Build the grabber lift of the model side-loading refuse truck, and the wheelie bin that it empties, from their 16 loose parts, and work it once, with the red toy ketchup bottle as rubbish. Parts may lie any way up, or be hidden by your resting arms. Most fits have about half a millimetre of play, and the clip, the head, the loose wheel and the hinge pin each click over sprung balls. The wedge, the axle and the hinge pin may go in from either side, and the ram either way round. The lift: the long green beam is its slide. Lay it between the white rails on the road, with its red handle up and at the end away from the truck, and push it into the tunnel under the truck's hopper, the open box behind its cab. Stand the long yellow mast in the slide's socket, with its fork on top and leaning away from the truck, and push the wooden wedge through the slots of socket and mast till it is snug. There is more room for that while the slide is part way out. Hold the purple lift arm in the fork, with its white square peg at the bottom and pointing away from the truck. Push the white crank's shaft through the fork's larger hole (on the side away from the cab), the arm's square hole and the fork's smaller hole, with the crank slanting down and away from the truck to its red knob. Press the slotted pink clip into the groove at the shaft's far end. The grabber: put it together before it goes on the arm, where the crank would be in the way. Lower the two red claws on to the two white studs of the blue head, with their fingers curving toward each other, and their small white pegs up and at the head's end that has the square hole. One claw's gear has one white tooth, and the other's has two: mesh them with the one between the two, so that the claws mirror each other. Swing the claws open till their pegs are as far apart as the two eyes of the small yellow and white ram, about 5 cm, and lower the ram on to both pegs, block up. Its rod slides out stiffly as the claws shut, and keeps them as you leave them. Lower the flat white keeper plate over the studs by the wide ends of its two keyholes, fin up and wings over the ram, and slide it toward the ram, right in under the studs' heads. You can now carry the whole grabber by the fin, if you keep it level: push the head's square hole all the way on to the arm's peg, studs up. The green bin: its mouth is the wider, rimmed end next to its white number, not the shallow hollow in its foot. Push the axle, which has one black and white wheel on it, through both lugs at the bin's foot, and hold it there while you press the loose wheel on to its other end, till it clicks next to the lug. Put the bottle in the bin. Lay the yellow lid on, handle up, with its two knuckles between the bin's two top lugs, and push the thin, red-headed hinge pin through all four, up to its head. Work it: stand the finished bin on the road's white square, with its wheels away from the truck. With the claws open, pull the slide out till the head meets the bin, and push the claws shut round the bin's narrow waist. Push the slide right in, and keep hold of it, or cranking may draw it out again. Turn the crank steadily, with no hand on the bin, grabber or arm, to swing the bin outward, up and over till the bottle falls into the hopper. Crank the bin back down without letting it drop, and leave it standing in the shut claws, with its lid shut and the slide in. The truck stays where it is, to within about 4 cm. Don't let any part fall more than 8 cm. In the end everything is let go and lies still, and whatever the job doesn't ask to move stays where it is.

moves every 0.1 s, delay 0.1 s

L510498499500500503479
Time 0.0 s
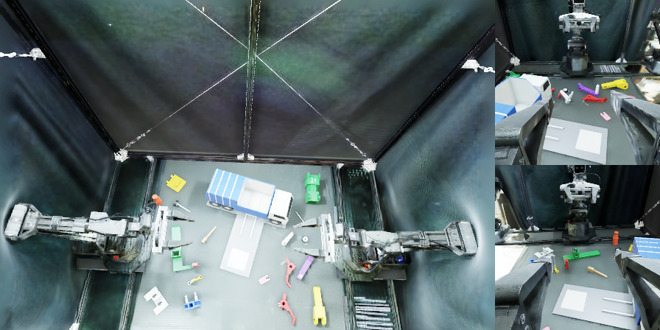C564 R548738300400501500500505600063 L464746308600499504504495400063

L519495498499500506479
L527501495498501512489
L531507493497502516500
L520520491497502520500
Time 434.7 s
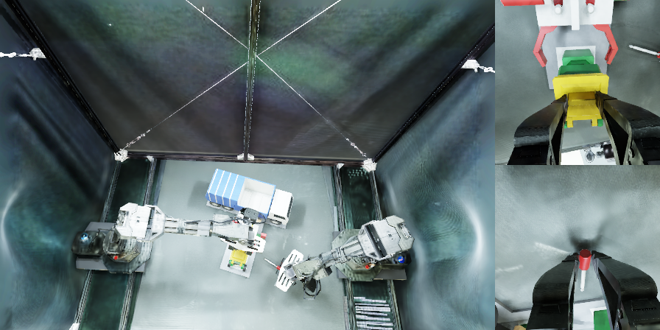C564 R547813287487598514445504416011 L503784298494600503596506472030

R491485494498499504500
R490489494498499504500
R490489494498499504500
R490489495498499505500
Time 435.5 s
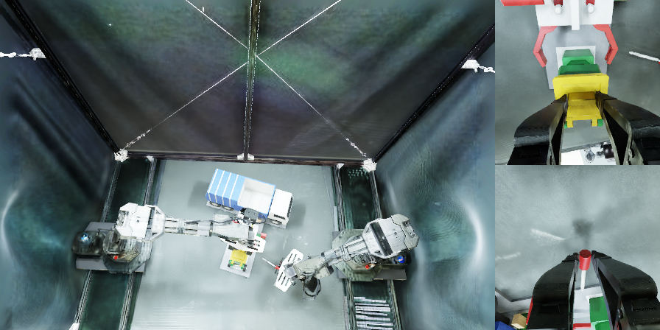C564 R545810286483598512445501416011 L503784298494600503596506472030

hold
hold
hold
hold
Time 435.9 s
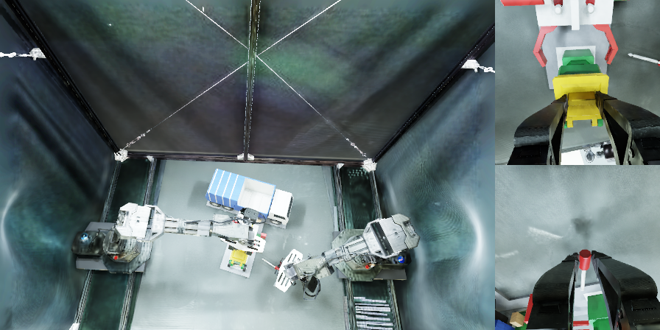C564 R545810286482598512446500416011 L503784298494600503596506472030

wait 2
R499496499503500499500
R498492499505499498500
R497488497511497496500
R496486497516495494500
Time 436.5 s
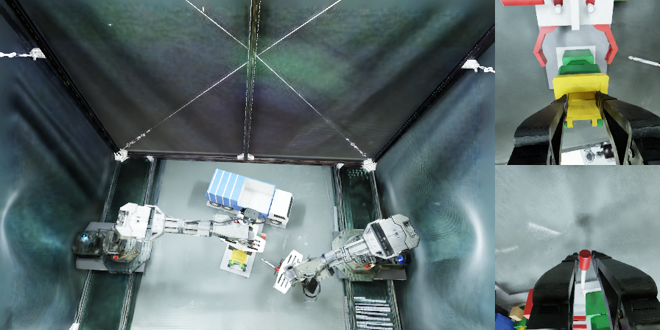C564 R544807285483597517446506416011 L503784298494600503596506472030

R496486497519494492500
R496487498520494492500
R496487498521495492500
R495487498521495492500
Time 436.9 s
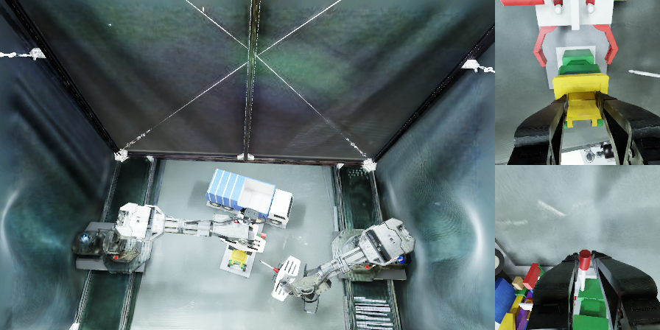C564 R542800284490592538454529416011 L503784298494600503596506472030

R494486498521494492500
R493485499520494493500
R493485499521494492500
R493485499521494492500
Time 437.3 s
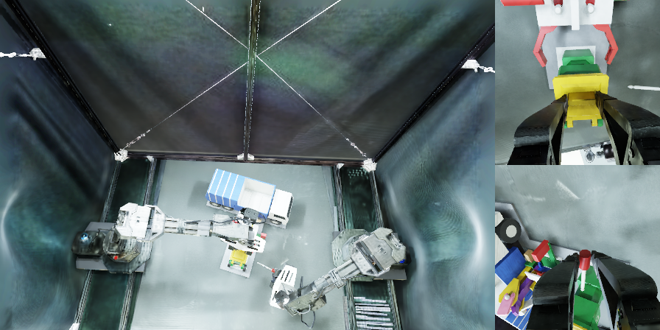C564 R539795282494581558463552423011 L503784298494600503596506471030

R493485499521494492500
R491485499521494492500
R490486499521494492500
R489486499521494492500
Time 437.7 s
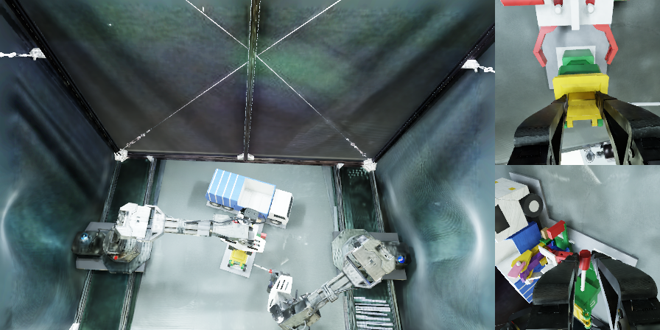C564 R536789281496566575473572436011 L503784298494600503596506471030

R489490500516495493500
R490494502512496495500
R491497503509497496500
R491498503508498496500
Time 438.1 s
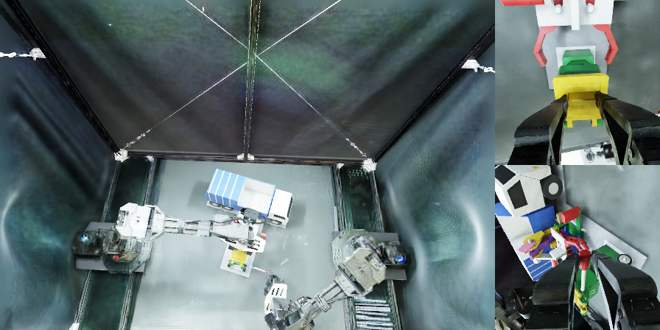C564 R533786281495554584480582446011 L503784298494600503596506471030

R491498502508498496500
R494498502507498497500
R497499502504499498500
R498499501502499498500
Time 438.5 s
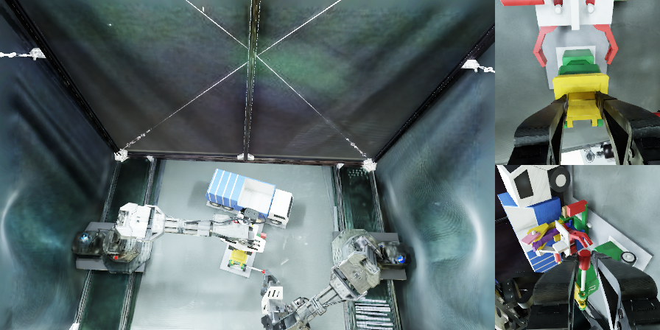C564 R530786281495549587482586451011 L503784298494600503596506471030

R499499501
R500499502
R500500502
R500500502
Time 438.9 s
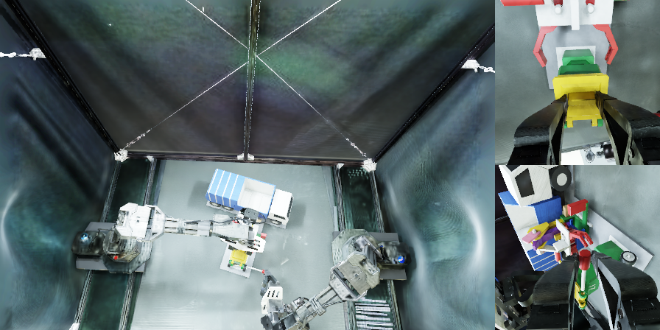C564 R530786281495548588484586452011 L503784298494600503596506471030

hold
hold
hold
R499500500501500500500
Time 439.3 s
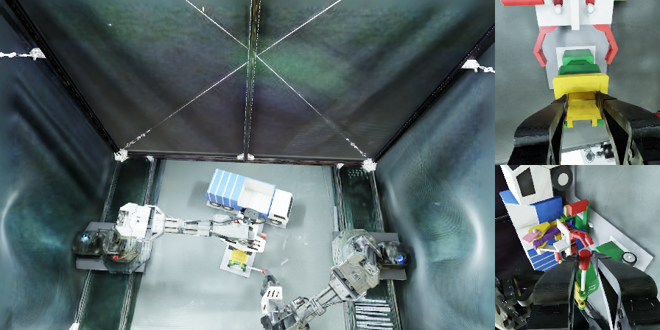C564 R530786281495548588484587452011 L503784298494600503596506471030

R498501500502501499500
R497501500
R495500501
R496500502
R498500502
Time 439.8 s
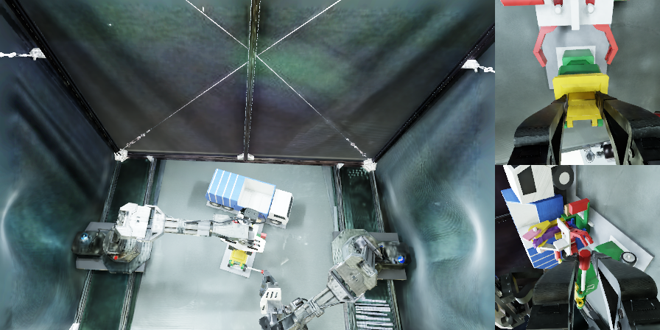C564 R529786281496546589485587454011 L503784298494600503596506471030

R499500502
hold
hold
hold
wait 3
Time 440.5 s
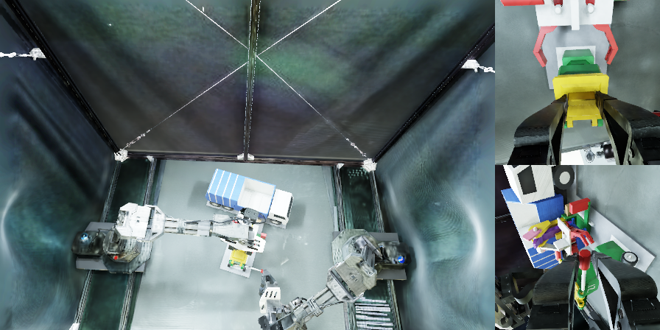C564 R529786281496546589485587454011 L503784298494600503596506471030

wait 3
R500500499501500499500
R498499500
R498500500
R498500501
R498501501
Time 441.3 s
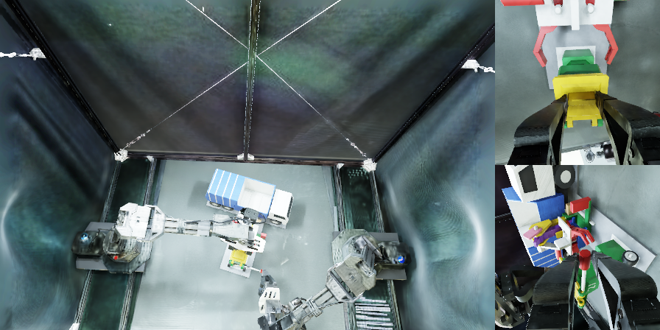C564 R528786281496546589486588454011 L503784298494600503596506471030

R496501502
R494501502
R493501502
R493502502
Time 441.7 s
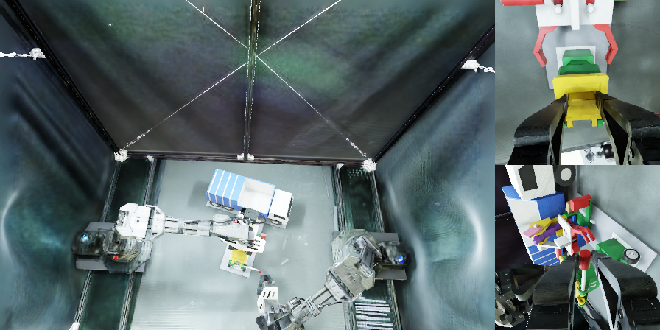C564 R527786282497546589485588455011 L503784298494600503596506471030

R495502501
R498502500
hold
R500502500
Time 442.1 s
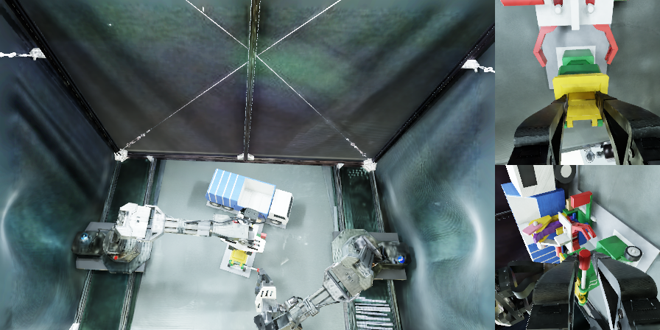C564 R525786282497545589485588455011 L503784298494600503596506471030

hold
R500502500
hold
R496501501
R492501502500501500500
R488501503
R486502504499501500500
R487501503
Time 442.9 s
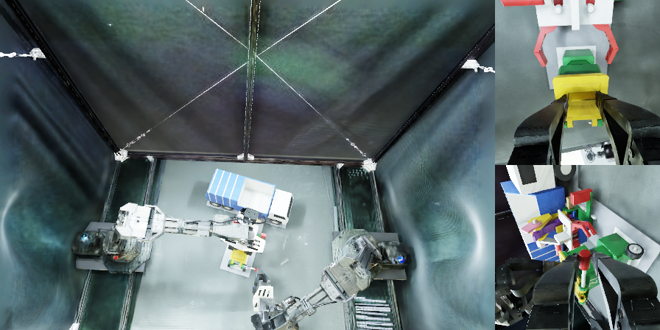C564 R522786283498545589485588455011 L503784298494600503595507471030

R487500502
R488500503
R491501502
R492500501
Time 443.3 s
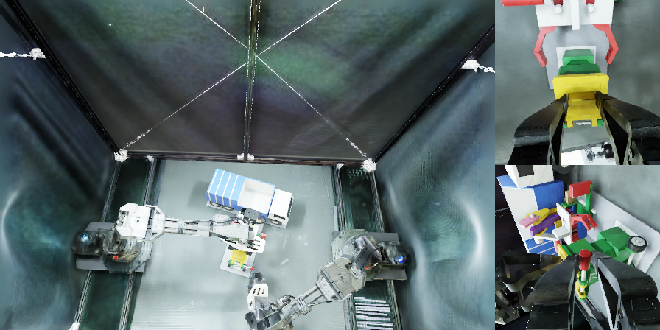C564 R519786284498546589484588455011 L503784298494600503595507471030

R493500502
R493500501
R493500501
R493501502
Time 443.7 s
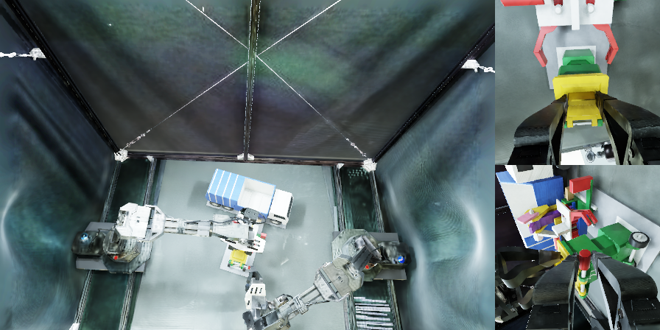C564 R517786284499546589485588455011 L503784298494600503595507471030

R491501503
R493501502
R496501501
R497501501
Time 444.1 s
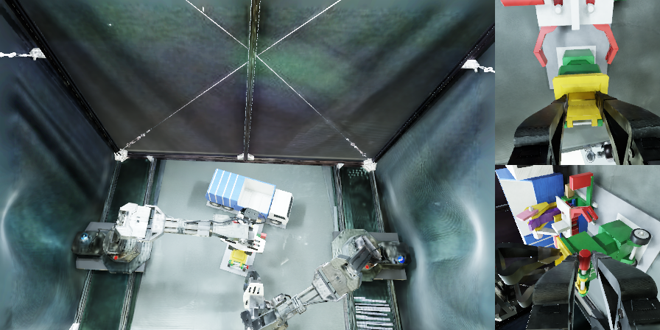C564 R516786284499545589485588455011 L503784298494600503595507471030

R497501501
R498501501
R498501501
R498501501
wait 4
R498500501499501499500 L502500500
R496500501 L503500500
R495500501 L503500500
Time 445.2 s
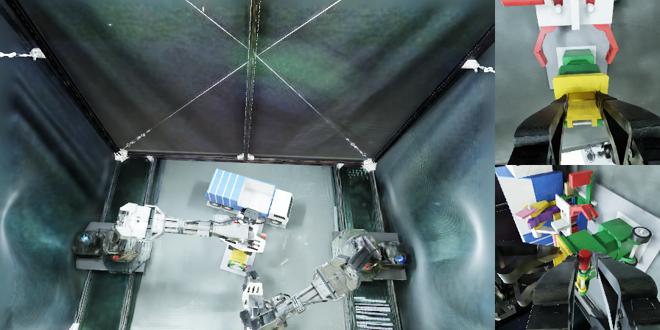C564 R514786285499546589485587454011 L503784298494600503595507471030

R497500501 L502501500
R497500501 L502500500
R496500501499501500500 L502500500
R497500501 L501501501
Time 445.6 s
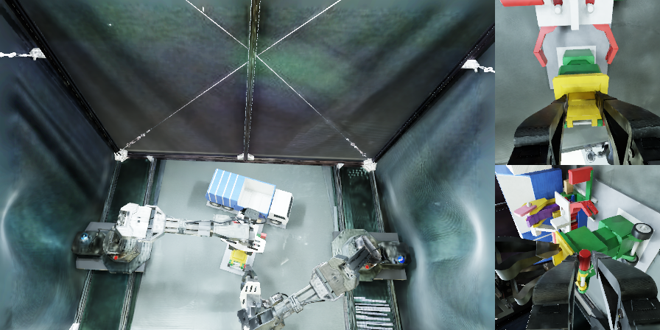C564 R513786285500547588485587454011 L503784298493600503595507470030

R497500501 L500501500
R497500501
R498500501
R499500501
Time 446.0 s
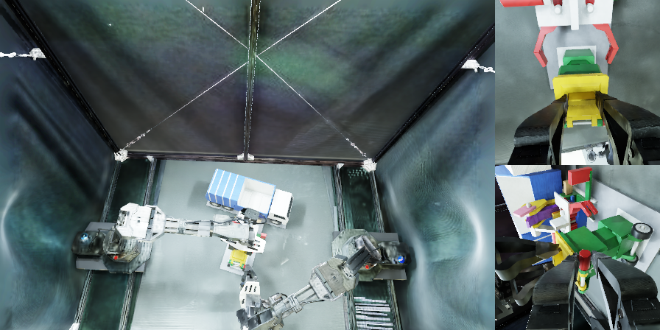C564 R513786285500547588485587454011 L503784298493600503595507470030

R500500501
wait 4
R499500500500499500522 L500500500499499499514
R499500500500499500522 L500500501499499499510
R501500500500500500514 L500500501499498500508
R503498500
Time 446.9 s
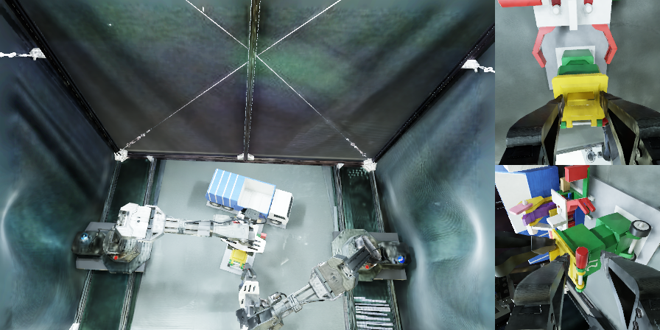C564 R512786285499548588485587452032 L503784298494600503595507470038

R503497500
R503498500
R502499500
R501495493 L499493500500500500500
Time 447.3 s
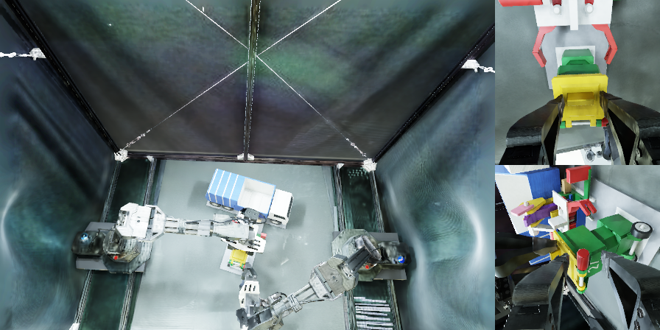C564 R513786285500547588485587453032 L503784298494600502595506471038

R501492486 L499486501501501501500
R500486475 L499473500
R499484467 L502462500
R506488477496499503500 L504461500502505491500
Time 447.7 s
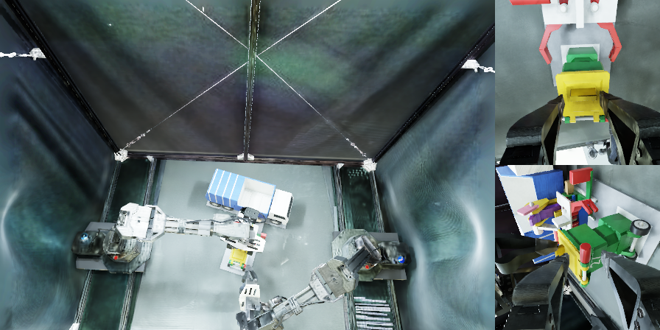C564 R513782280501547588484587454032 L502779298490599503595510471038

R513494491492499506500 L503464500503510484500
R517500511487499510500 L501467499505513479500
R519502523484499513500 L498470499506514478500
R518507530483499514500 L494477498506515480500
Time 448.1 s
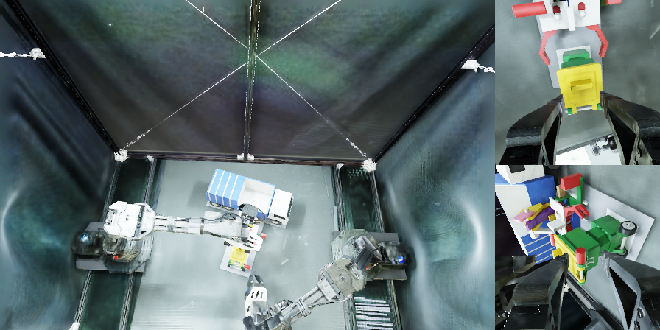C564 R519784281494556582477580444032 L501773299508599508591496460038

R518510535483500513500 L491481499507516481500
R511507523489500509500 L494485500505511487500
R511508522489499509500 L494488500505511487500
R513512525487499511500 L492493500507514486500
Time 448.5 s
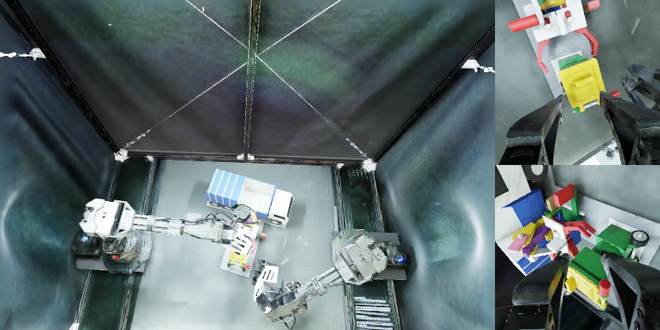C564 R524787291486567573468567433032 L497772300524596512583486447038

R509507520489499509500 L495491500505511488500
R508509524489500509500 L495493499506512488500
R510513527487499511500 L494496500507515487500
R507510520490499508500 L496494498505512489500
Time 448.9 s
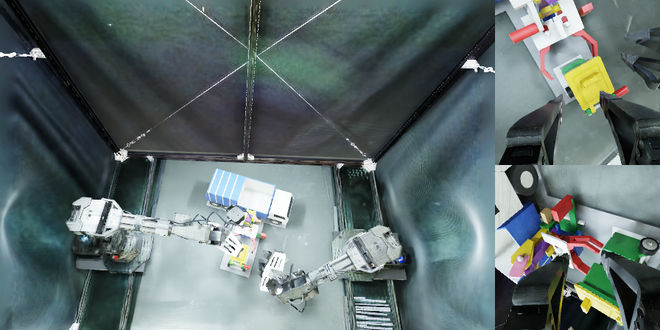C564 R529792301476576561461550423032 L494774301539591514571480433038

R507511523490500509500 L497494498506512489500
R509516525488499511500 L495497499507514487500
R506512520490499508500 L497495497506511490500
R504516522491500507500 L497496497506511490500
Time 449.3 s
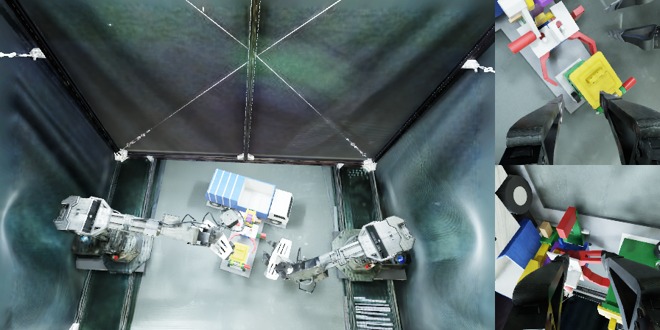C564 R532796309469579552456537418032 L492776302549586514561478424038

R502522523490499508500 L496499498507514489500
R502519520492500506500 L498498498506512490500
R501511512496500503500 L497499499506513489500
R500505501 L496501499508515487500
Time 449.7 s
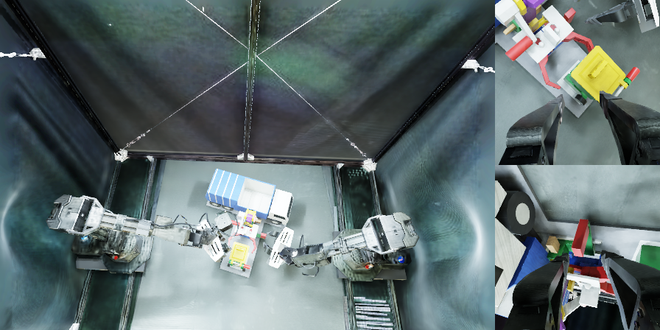C564 R533802315463581546454527415032 L489779302558580512547479415038

R500502499 L495503500509517485500
L495504501510517485500
R500502499 L495505501510517486500
R501503500 L495507501510517486500
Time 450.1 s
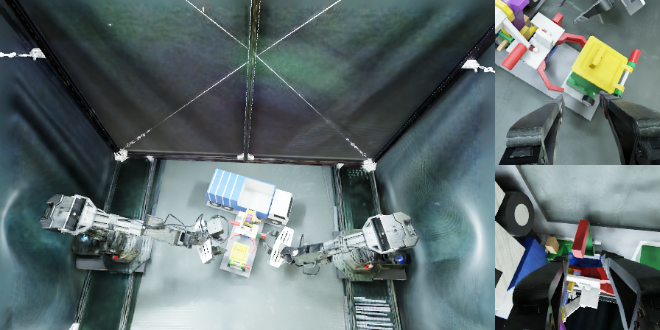C564 R533802315462581545455527415032 L486783303572569507526483405038

R500502500 L495508501510517486500
L495509501510517486500
L495511500509517486500
L495514500508517486500
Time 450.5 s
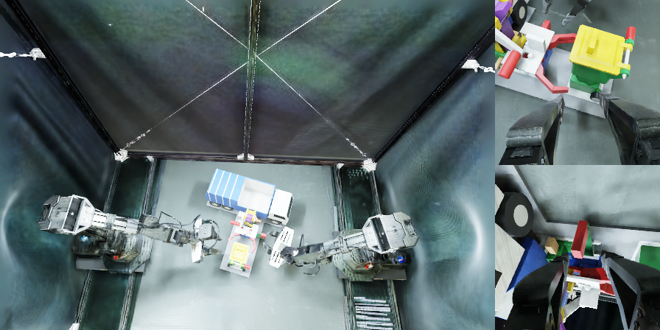C564 R533802315462581545455526415032 L484788304582557498503493400038

L496518499507517487500
L497519499506515488500
L499514499504511491500
L501511498501507494500
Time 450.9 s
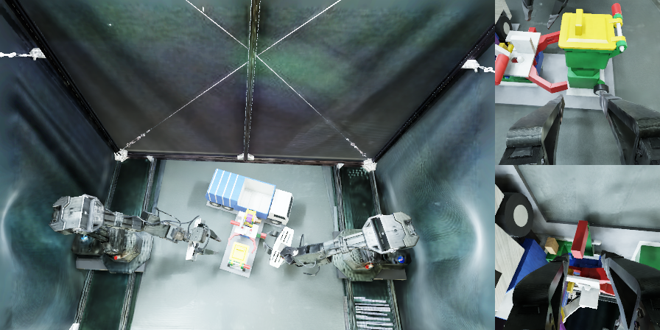C564 R533802315462581545455526415032 L482795305588546487484502401038

L503509498500505496500
L504509499500504497500
L504508500500504497500
L503507500500504497500
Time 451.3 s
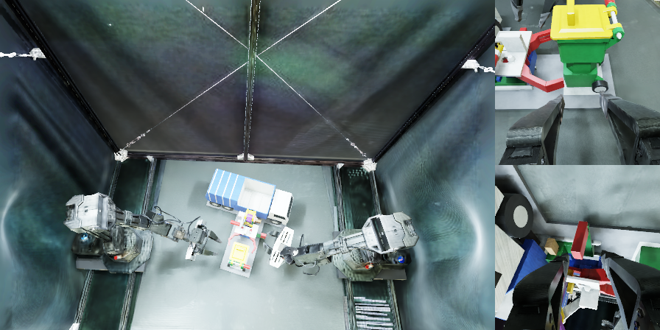C564 R533802315462581545455526415032 L483799304588544482479502402038

L504506500500503497500
L504506500500503497500
L504504500501502498500
L504500502
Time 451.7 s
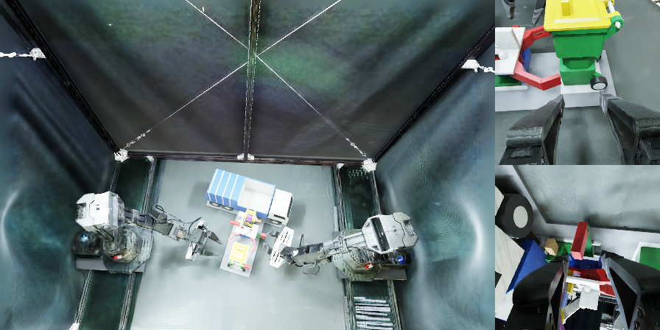C564 R533802315462581545455526415032 L483802304588542478475502403038

L503498501
L504497501
L504497502
L504497501
L503498501
